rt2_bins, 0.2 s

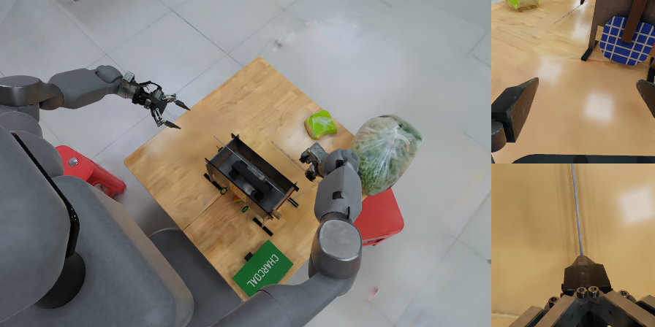R 625 -39 23, 10 30 -95, 99 3 12, 2. L 403 412 123, 42 -82 -38, -88 -48 5, 87. Camera 171 -177 1111, 26 28 -93, 73 -68 0

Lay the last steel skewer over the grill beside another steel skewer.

0 129 128 131 128 127 128 255 128 128 128 128 128 128 1
